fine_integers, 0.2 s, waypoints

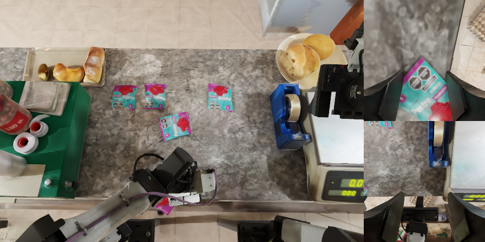R 280 -277 325, 49 1 -87, -2 -100 -2, 65. L 140 36 18, 6 -54 -84, -99 -12 0, 63. Camera 60 40 800, 36 1 -93, 1 -100 -1
28023,-27709,32502,-30241,421,-7854,6535,14042,3592,1783,20164,-17955,5955,6343

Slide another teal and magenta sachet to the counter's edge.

28009,-27705,32496,-30240,420,-7861,6499,13751,3623,3162,20352,-17926,5708,6408
